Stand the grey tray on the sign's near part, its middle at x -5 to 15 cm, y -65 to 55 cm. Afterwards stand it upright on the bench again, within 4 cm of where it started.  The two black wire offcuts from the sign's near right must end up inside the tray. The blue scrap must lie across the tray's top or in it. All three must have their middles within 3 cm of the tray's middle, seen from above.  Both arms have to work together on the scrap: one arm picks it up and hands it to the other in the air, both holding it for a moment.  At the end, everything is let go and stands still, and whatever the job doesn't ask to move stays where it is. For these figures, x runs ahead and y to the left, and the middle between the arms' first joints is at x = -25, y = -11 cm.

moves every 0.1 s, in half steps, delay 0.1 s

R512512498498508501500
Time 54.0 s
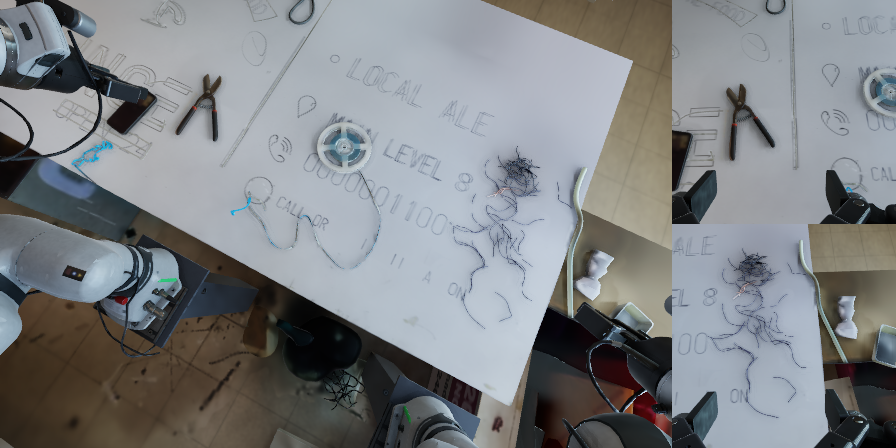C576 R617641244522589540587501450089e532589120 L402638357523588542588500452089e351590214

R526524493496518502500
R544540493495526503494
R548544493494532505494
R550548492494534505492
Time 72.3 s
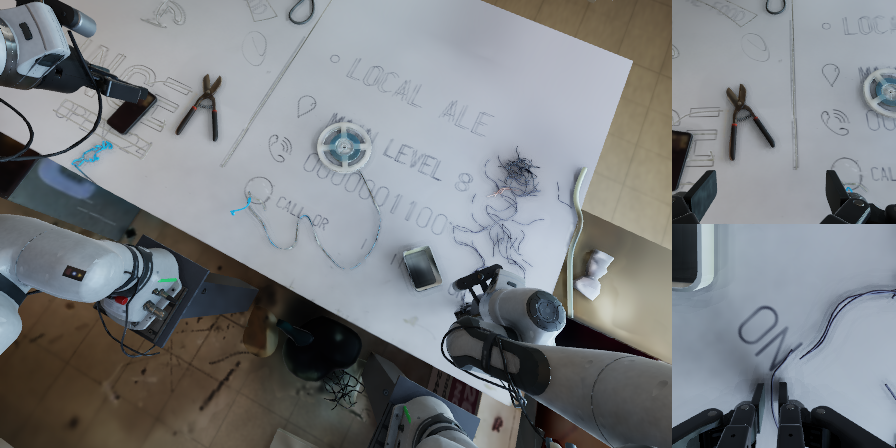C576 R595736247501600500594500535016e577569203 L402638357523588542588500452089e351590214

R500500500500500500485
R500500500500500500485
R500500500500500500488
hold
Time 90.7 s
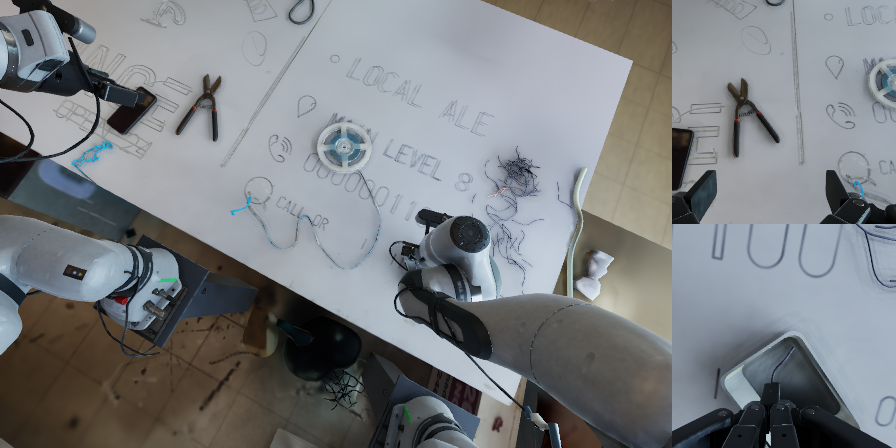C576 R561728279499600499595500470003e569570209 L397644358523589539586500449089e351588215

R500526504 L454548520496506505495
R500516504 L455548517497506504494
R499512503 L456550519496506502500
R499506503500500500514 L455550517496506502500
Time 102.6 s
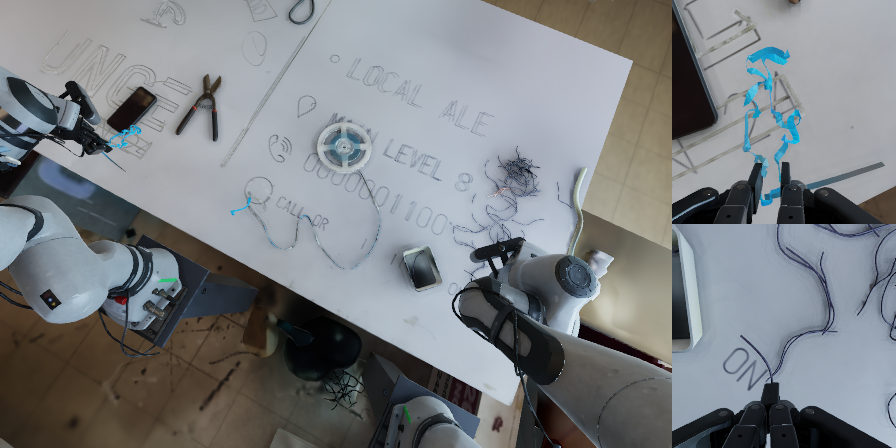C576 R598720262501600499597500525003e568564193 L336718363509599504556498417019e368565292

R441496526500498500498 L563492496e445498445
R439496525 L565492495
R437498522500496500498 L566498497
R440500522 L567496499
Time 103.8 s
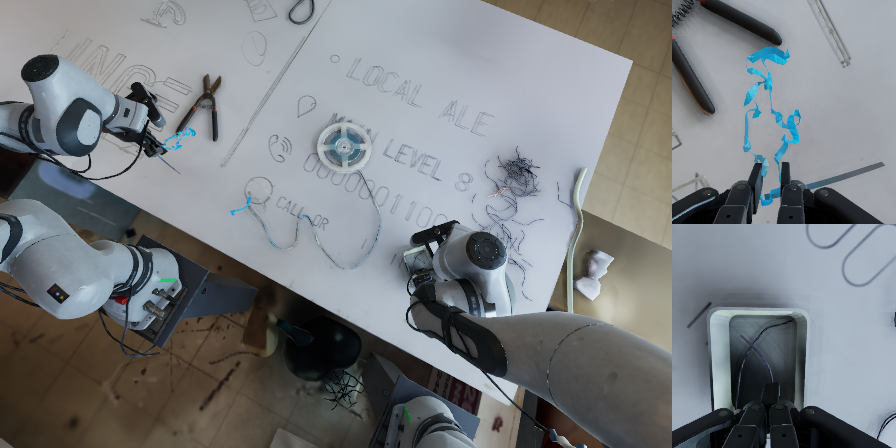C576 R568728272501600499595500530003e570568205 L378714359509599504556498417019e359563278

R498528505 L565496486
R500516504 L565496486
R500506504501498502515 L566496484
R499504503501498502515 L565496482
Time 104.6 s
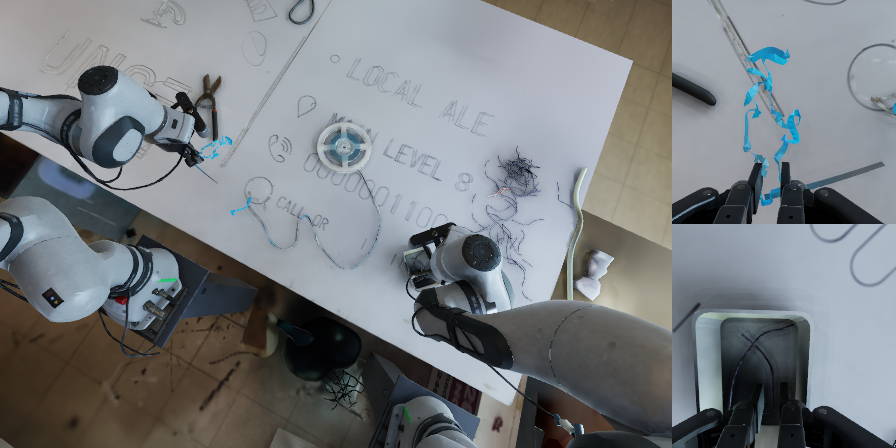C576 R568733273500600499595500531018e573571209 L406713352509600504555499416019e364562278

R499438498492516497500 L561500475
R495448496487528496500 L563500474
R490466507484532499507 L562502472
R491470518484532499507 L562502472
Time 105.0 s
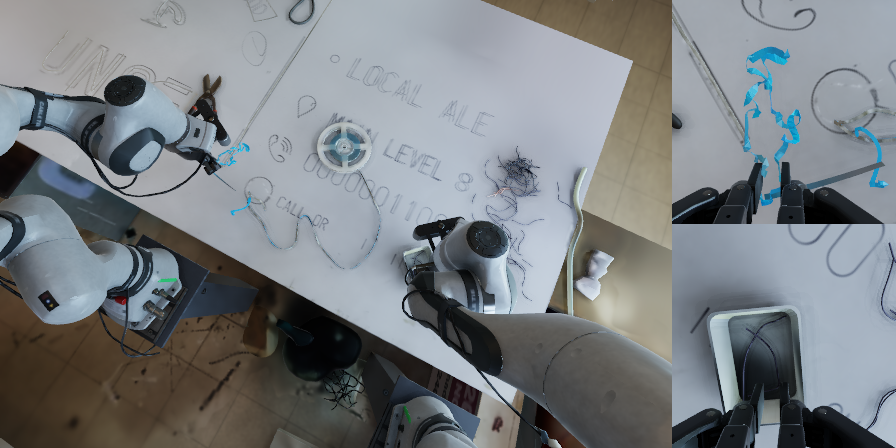C576 R568722272502600492599500516019e567566201 L419713346509600504555499416019e367562279

R482478523484532499508 L560502473
R477484525484532499500 L559500471
R475488531483532502505 L561500470
R478488532483532502500 L561502470500502500490
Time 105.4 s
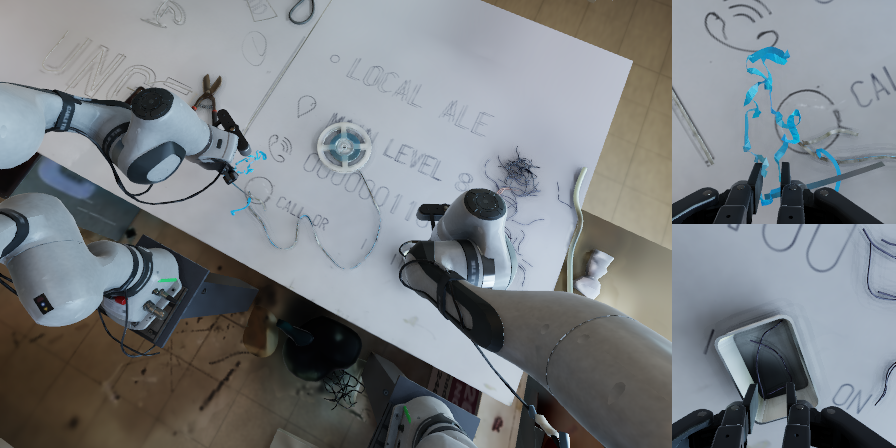C576 R565717276499598481600499492028e568568204 L431713339509600505555499416019e372562279

R477486534484532504506 L561502470
R475486534484532504500 L561502470
R476486533485532506507 L560500469
R478488532485532506500 L560502469
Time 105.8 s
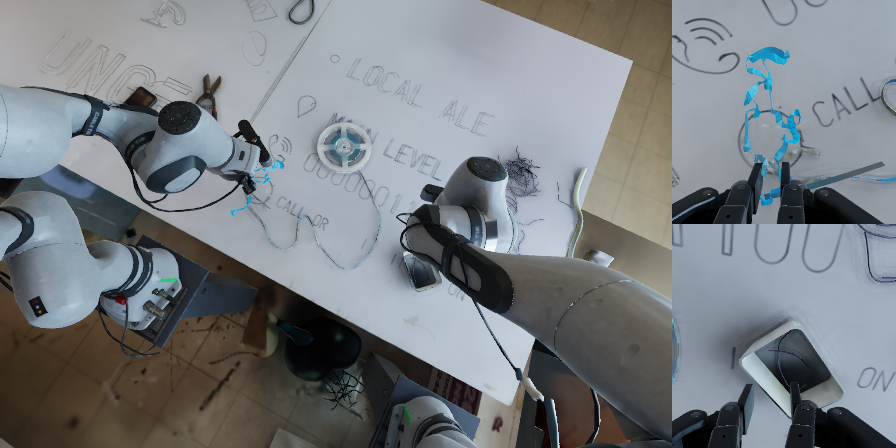C576 R560714283491595471595499468035e572571211 L444713333509600505554499416019e377562280

R475488531486534507506 L560502469
R474488532484532508500 L561502470
R476486533485532510507 L561502470
R477486534487532509500e507522530 L560502469
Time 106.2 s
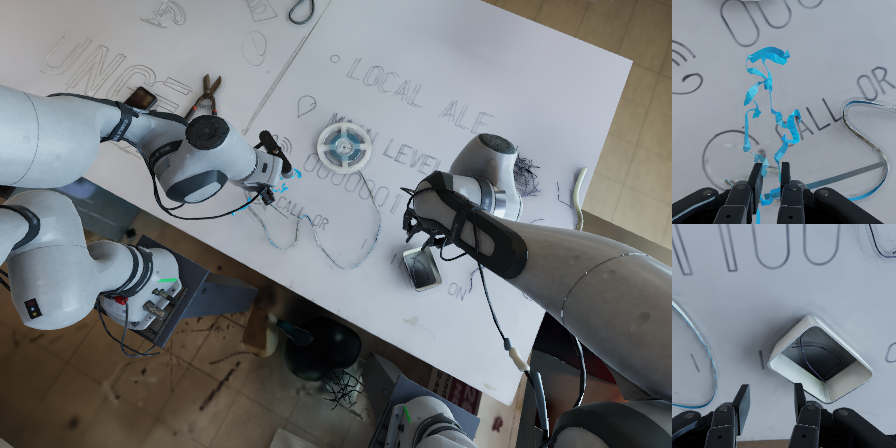C576 R555711289478591465584499445042e575576217 L457713326509600505554499416019e384563280

R477486534487532509506e504518525 L560502469
R474486532487532509500 L560502469
R475488534489532513505 L560502469
R478488532490532514500 L562502468
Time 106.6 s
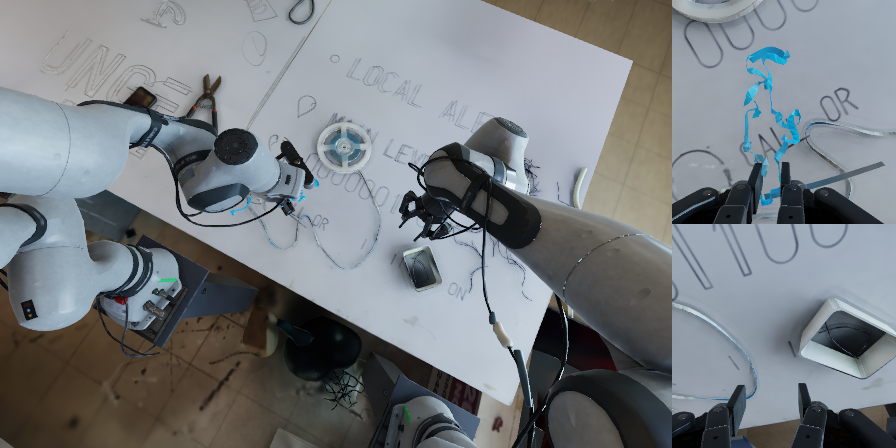C576 R550708295463586464568499427048e578579222 L469713319509600505554499416019e391564280

R476486533490532514506 L560502469
R475486534490532512500 L561502470
R478490527494528510505 L560502469
R483492520496522509500 L562502468
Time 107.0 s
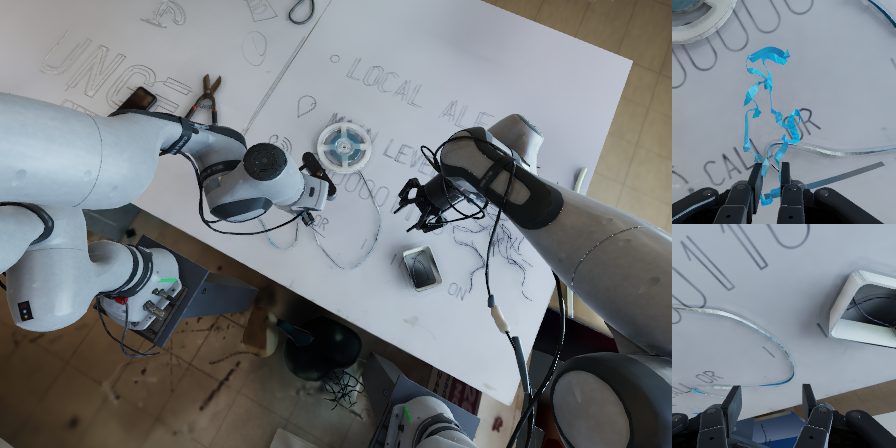C576 R545705302447579469549499413055e581582224 L482713312509600505554499416019e398566280

R491496514498512505500 L560502469
R496500505 L560502469500502500490
R496502502 L560502469
L560502469
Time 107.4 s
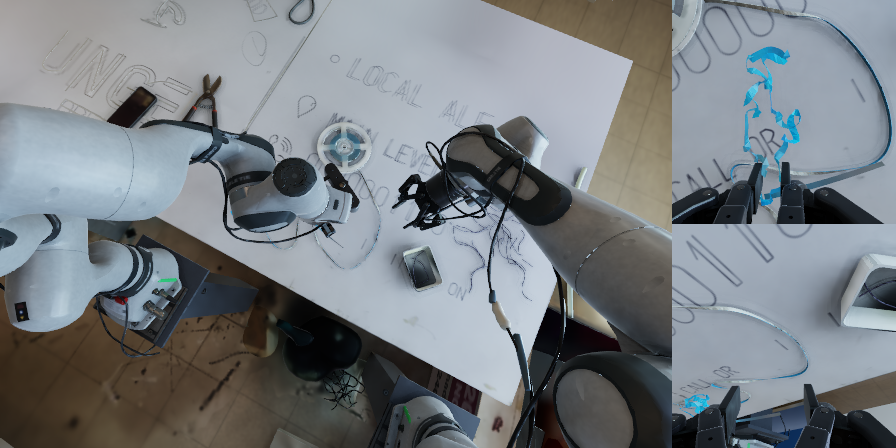C576 R543704304442577472542499409057e581582224 L495713305509599505553499415019e405568279

L560502469
L562502468
L562502468e536520508
L558502472e534520509
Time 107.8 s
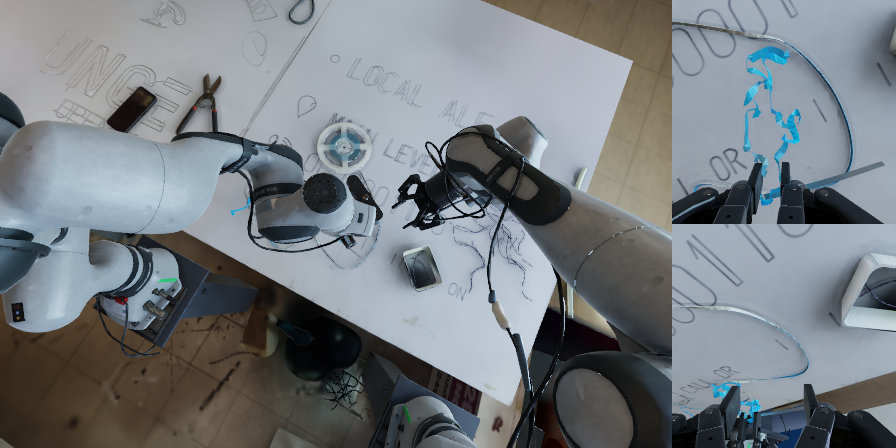C576 R543704304442577472542499409057e581582224 L507713298509599505553499415019e412572278

L536502488
L529502487
L528502481
L531502482
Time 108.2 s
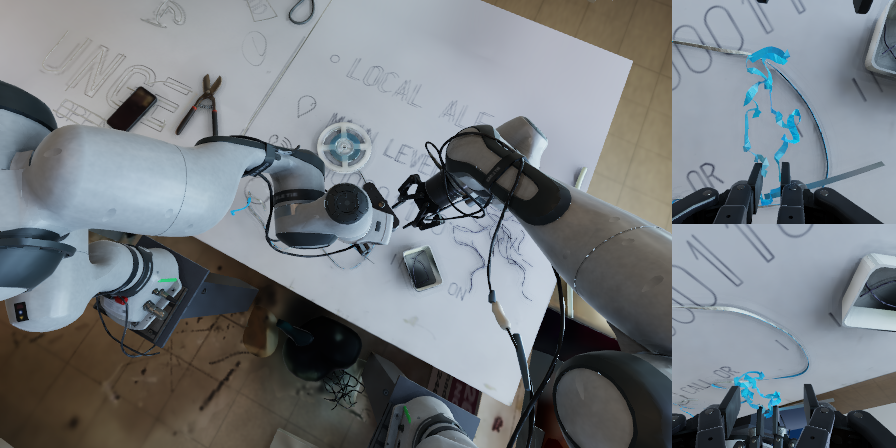C576 R543704304442577472542499409057e581583224 L515713295509599505553499415019e417575279

L525504487
L515502494
L512500494
L514500493
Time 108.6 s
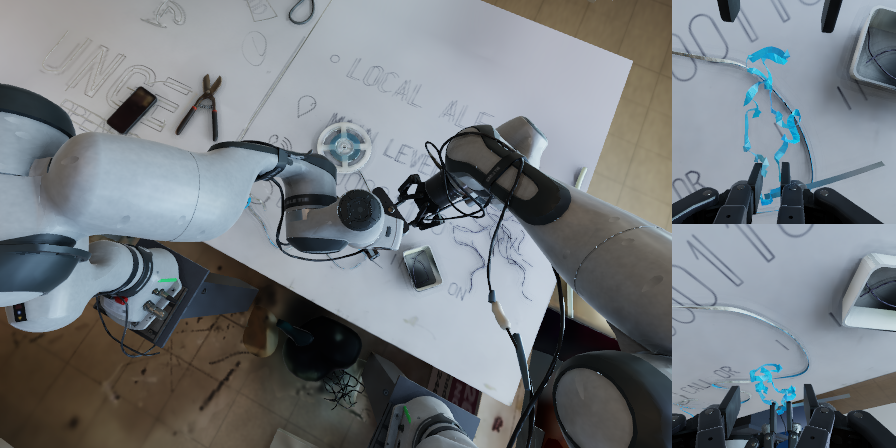C576 R543704304442577472542499409057e581583224 L520713292509599505553499415019e420576278

L516502492
L514504493
L514504493
L512502494
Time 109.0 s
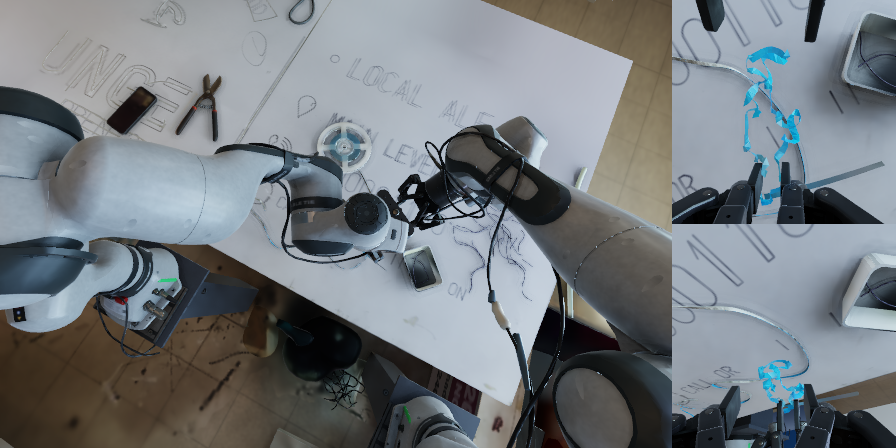C576 R543704304442577472542499409057e581583224 L522713291509599505553499415019e421577278

L509502495
L504502498
hold
hold
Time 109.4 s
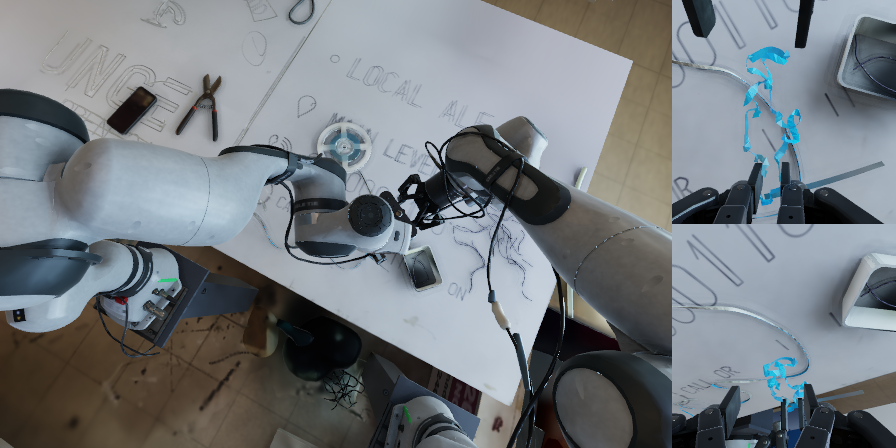C576 R543704304442577472542499409057e581583225 L523713290509599505553499415019e422578278

R492512497
R483522493498498501500
R477532490
R481528490
R486520491
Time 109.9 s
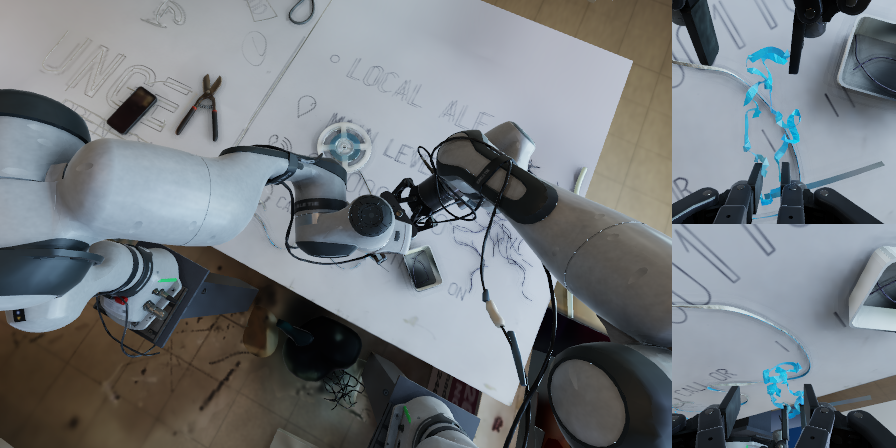C576 R539709302442576471543498410057e581584226 L524713290509600505553499415019e422578278

R489514492502498499500
R488512495
R491512496
R493512495
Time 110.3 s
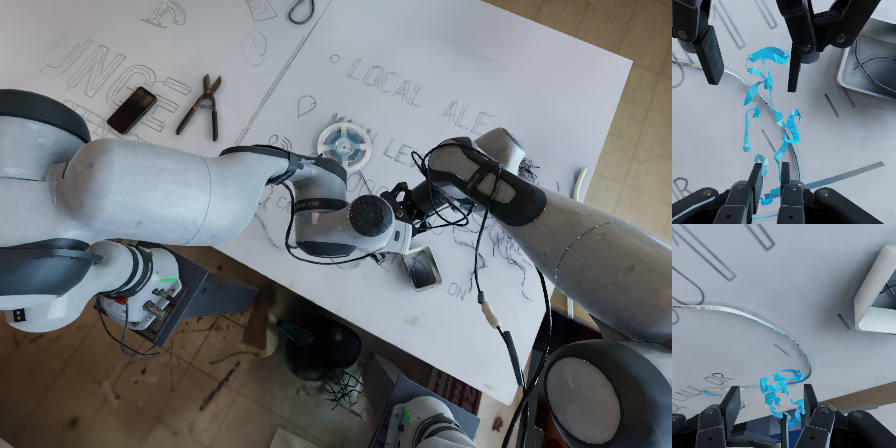C576 R537712301443577471543498410057e581585227 L524713290509600505553499415019e422578278

R493512495
R494508497
R495506498
R496504497
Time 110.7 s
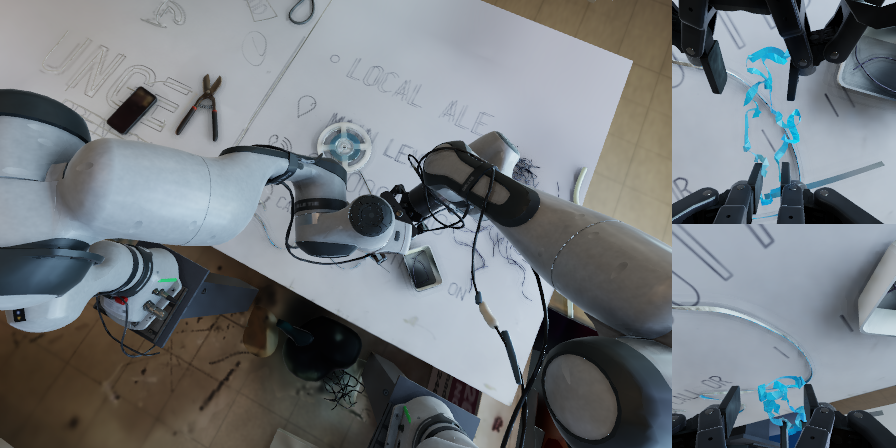C576 R536714301443577471543498410057e581585228 L524713290509600505553499415019e422578278

R498504496500500500460
R498502496500500500460
R499500498501500502460
R499500498501500502460
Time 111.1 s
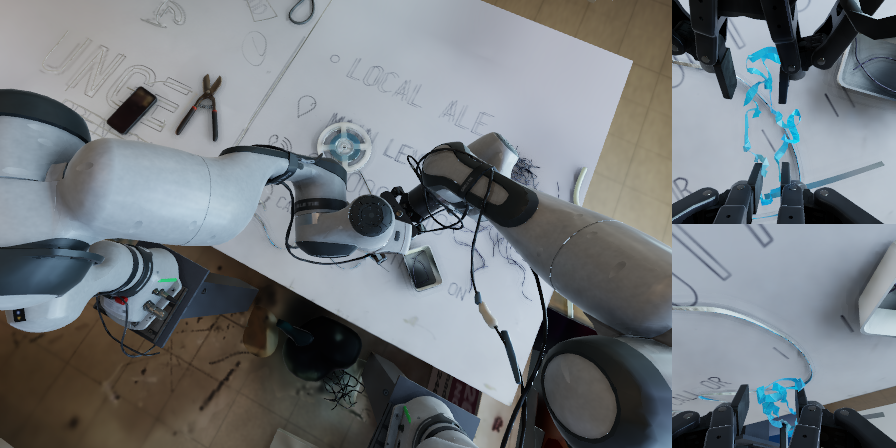C576 R535715300443577471543498410038e581585228 L523713290509600505553499415019e422578278

R498498501500500500468
R497498504502500499477 L503498494
R496498505502500499477 L503498494
R496498505501500502477 L502498495
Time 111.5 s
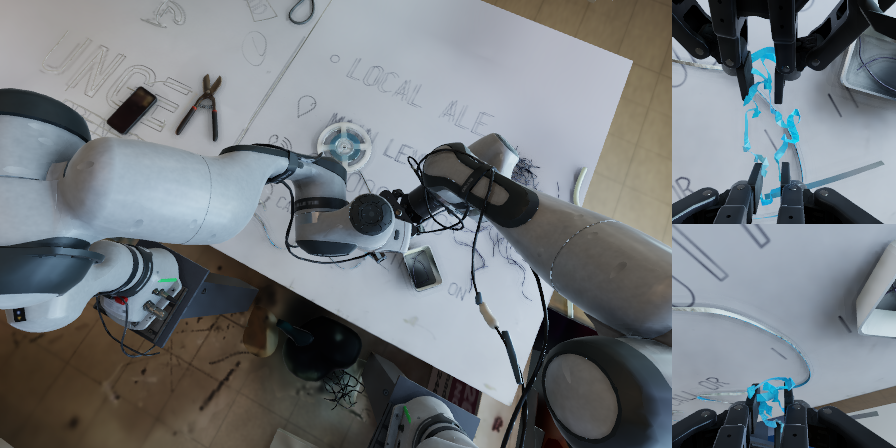C576 R536715300443577471544498410024e581585228 L523714291508600505553500416019e422578278

R496498505 L502498495
R496498505 L502498495
R497498504 L502498495
R497498504 L502498495
R497498504 L502498495
R496498505 L502498495
R496498505 L502498495500502500526
R496498505 L502500495500502500526
R496498505 L503500496500502500526
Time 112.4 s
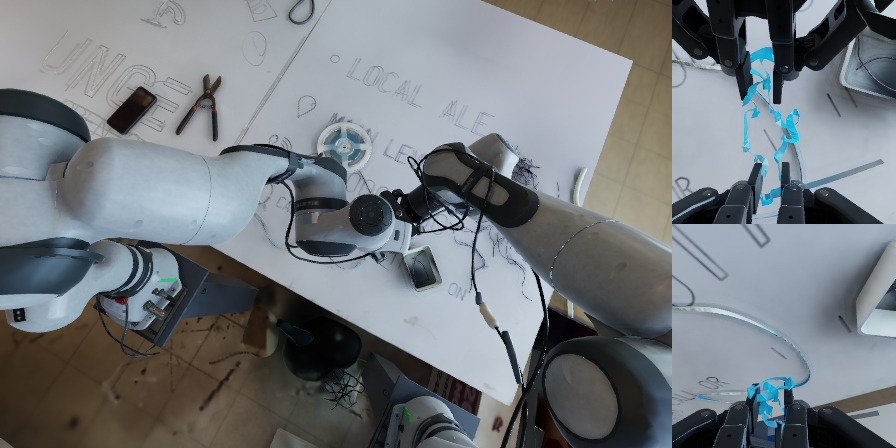C576 R536715300443577471544498410023e581585228 L524713290509600505553500415024e422578278

L499500503500498500517
R519502501499504498490 L494474505500498500508
R534502505499508498490 L491446500
R547502491500512500490 L475428504
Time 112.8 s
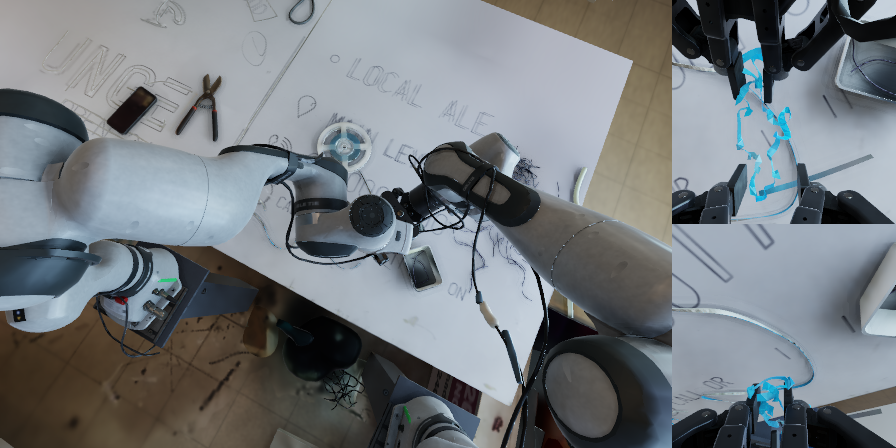C576 R537715301442577472541499409023e581585228 L524710290509599505553499415046e421577278

R547502478500514500490 L463434510
R533500476502510499490 L469464514
R531500473502510499490 L465476518
R536502465500512500490 L455478521
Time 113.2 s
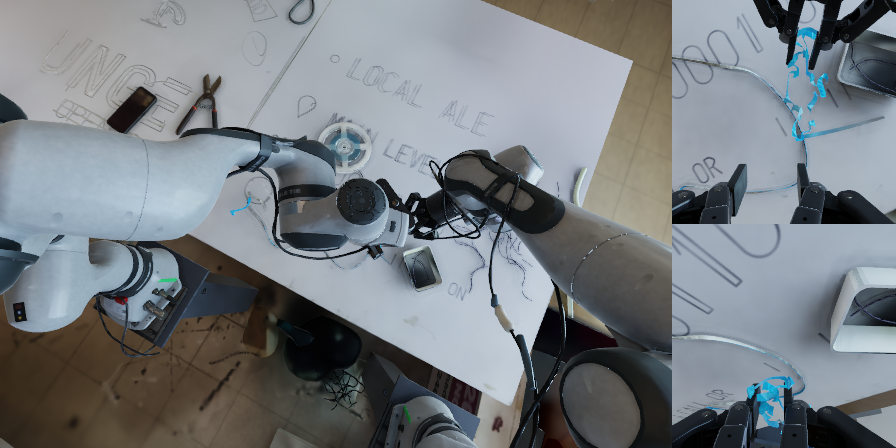C576 R545715298440577478533499406023e584583224 L519698292509599505553499415046e410571277

R552506453500514500490 L441470530
R551504455503514501490 L440468531
R542502460502514499490 L443474530
R543502457502516499490 L445476529
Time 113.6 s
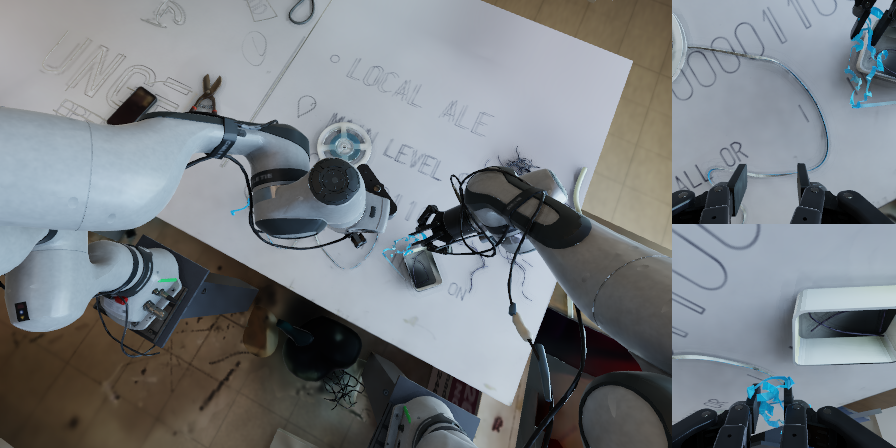C576 R555716290438577484523499403023e585579218 L508693298509599505553500415046e401567277

R545504456502514499490 L454476524
R548506457502514499490 L460480519
R536520465500512500490 L480492508
R527530475501508502490 L490500503
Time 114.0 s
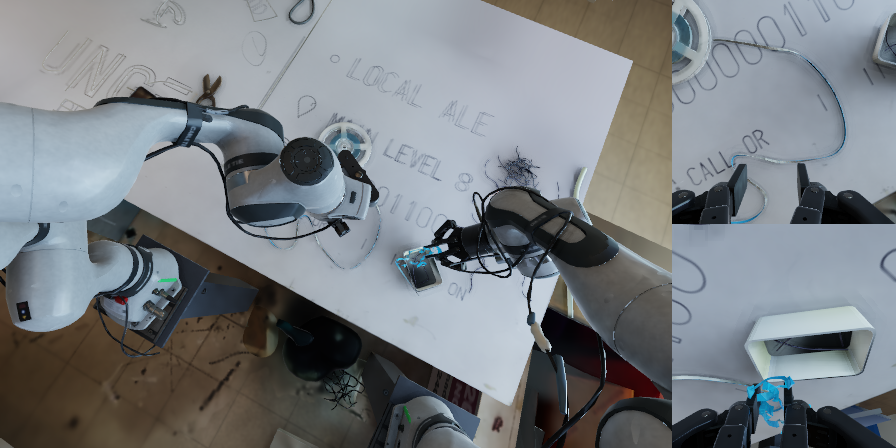C576 R565718282437577492512499401023e586576213 L500688303509599505553499415046e393564276

R511538487
R503538496
R498524501
R500514500
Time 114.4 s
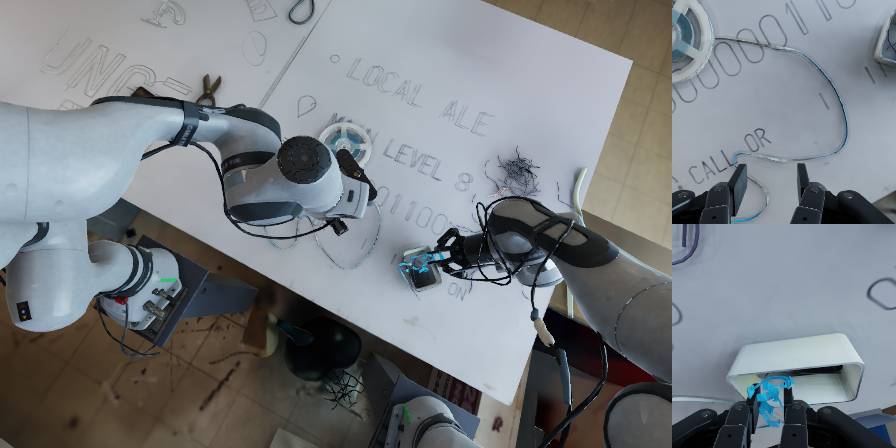C576 R567725280436576494509499400023e589578214 L499688303509599505553499415046e392564276

R502504499499500498520
R502502499499500498520
R501502497500500500520
R503500496500500500511
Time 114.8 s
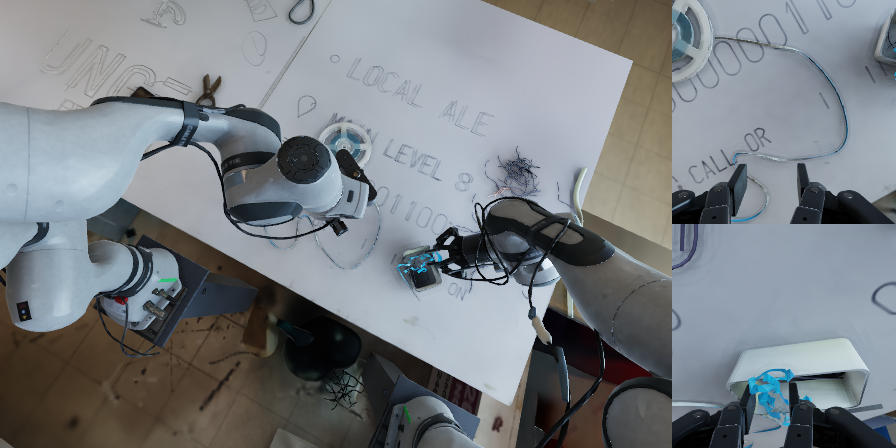C576 R567726280436577494509499400037e589579215 L499688303509599505553499415046e392564276

R514486497
R525470500501498497500
R534456500503496485500
R532456497505494475500
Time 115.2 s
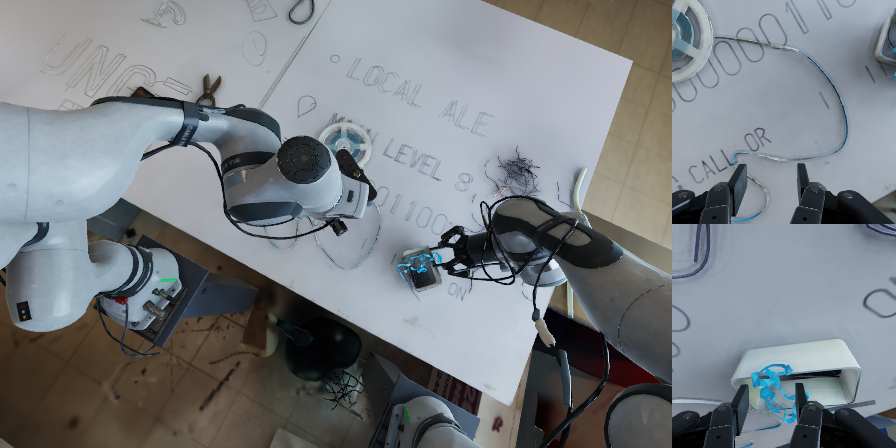C576 R571722280438578494510500400043e587577213 L499688303509599505553499415046e392564276

R509472482506492468494
R495486469506492468494
R483498459508492467493
R479498455509492466500
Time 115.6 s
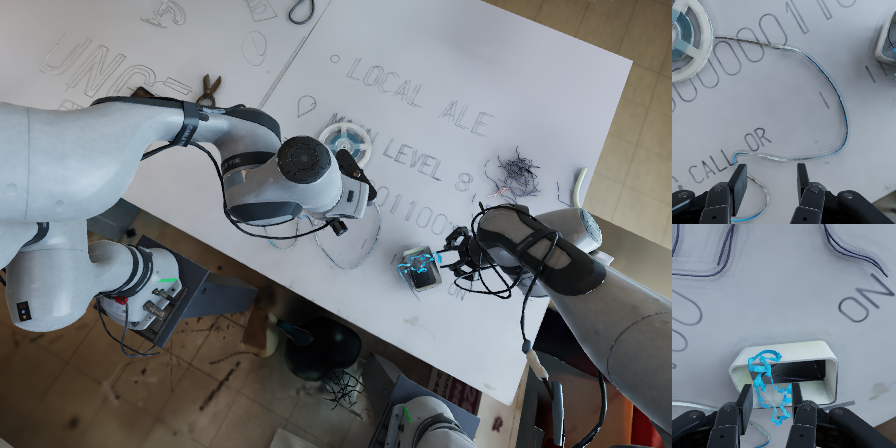C576 R573717277457590495516502401036e576569204 L499688303509599505553499415046e392564276

R475500452510492468495
R479500455509492470500
R490500472506496481500
R492500480505498484500
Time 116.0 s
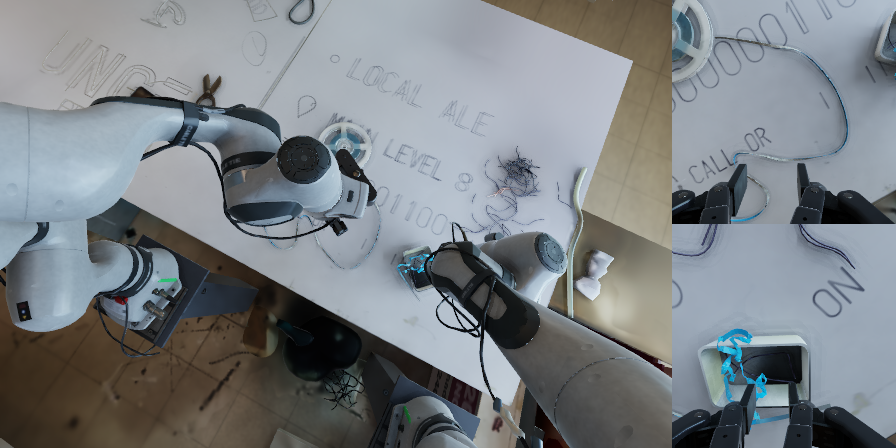C576 R568717268477597499523505403031e563564194 L499688303509599505553499415046e392564276

R492500480506496486500
R489500474507496483500
R490498476506496486500
R496500488503498492500
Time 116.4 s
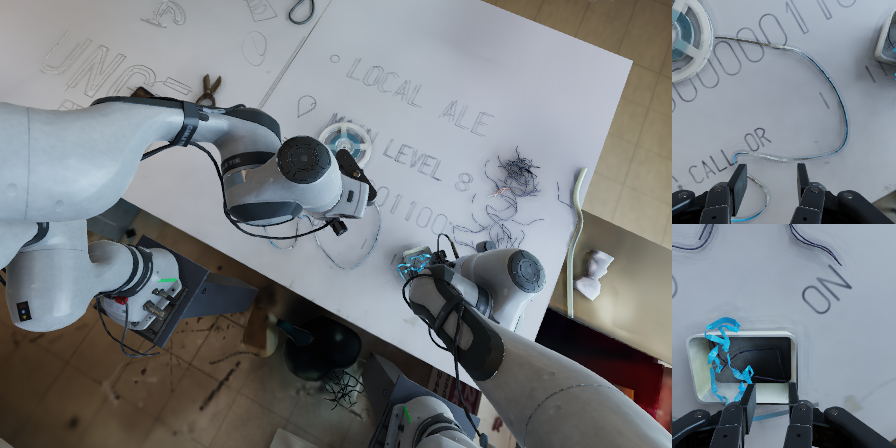C576 R566717264488599503527506404031e557563189 L499688303509599505553499415046e392564276

R497500490502500495495
R497500490503498492495
R493500486503498489500
R492500484503498489500
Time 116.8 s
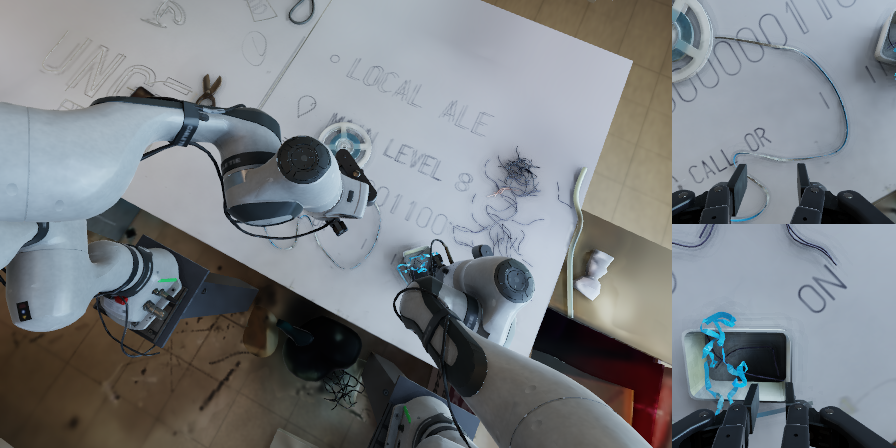C576 R565717262493600505528507404026e554563187 L499688303509599505553499415046e392564276

R497498490503498494500
R502498495
hold
hold
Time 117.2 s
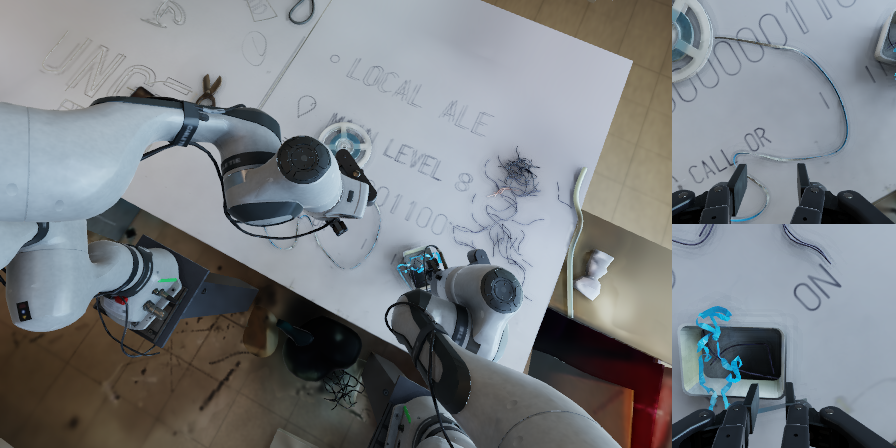C576 R564717261497600507530507405026e553563185 L499688303509599505553499415046e392564276

hold
R508514498504500500500
R516530496507500501500
R520552494508500503500
R520560499509502504500
R510552506505502502500
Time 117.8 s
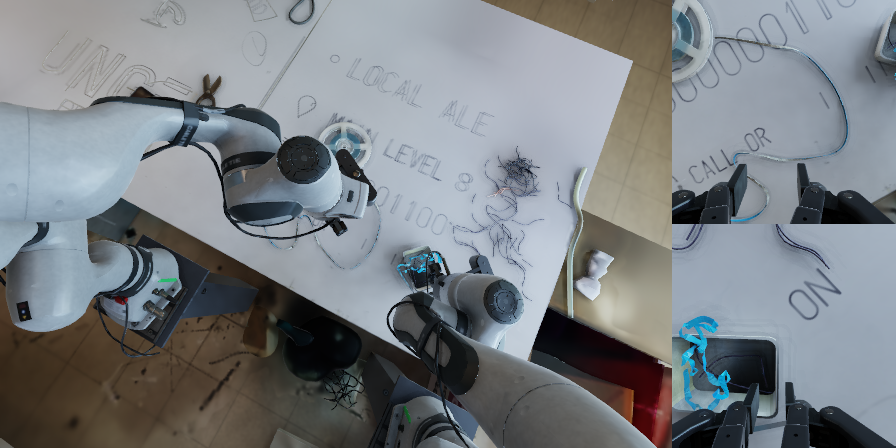C576 R567724260496599511529512405026e558564193 L499688303509599505553499415046e392564276

R502544508
R496524509
R501514502
R499504503500500500474
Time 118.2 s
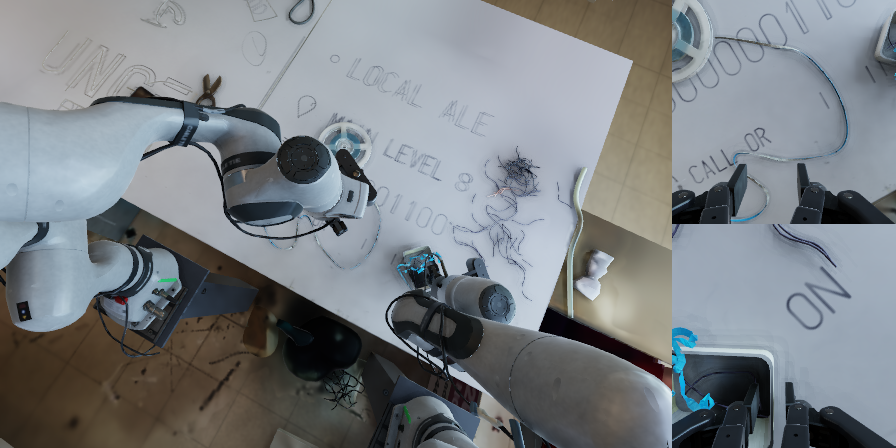C576 R568732260495599512529513405026e566568205 L499688303509599505553499415046e392564276

R499502503500498500474
R501502502500500500478
R500502500501500502489
hold
